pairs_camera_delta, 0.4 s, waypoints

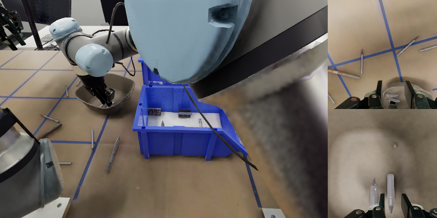R -226 -27 734, 12 61 79, 87 32 -38, 26. L -504 -222 641, 24 73 64, 31 -68 67, 34. Camera 508, -2 -74 -67

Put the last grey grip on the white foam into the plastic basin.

R: position x=+49 y=-120 z=-148 rotation rx=-3.5 ry=-12.4 rz=-4.1 grip=+1 | L: rotation rx=+0.0 ry=+0.0 rz=+0.0 grip=-1
